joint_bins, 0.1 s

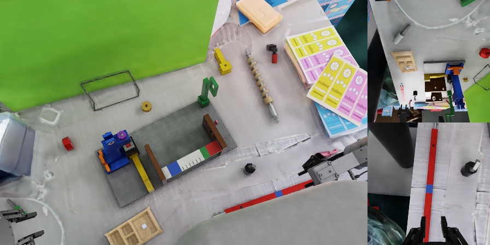R joints 42 92 -100 -111 11 -8 31, 158 -286 71, -2 47 -88, 100 7 2, 25. L joints -53 104 86 -103 136 19 61, 240 337 242, 11 -71 -69, 99 14 1, 32. Camera 117 64 928, 32 -11 -94, -32 -95 0

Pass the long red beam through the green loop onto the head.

127 129 127 130 131 125 125 88 128 128 128 128 128 128 128 122
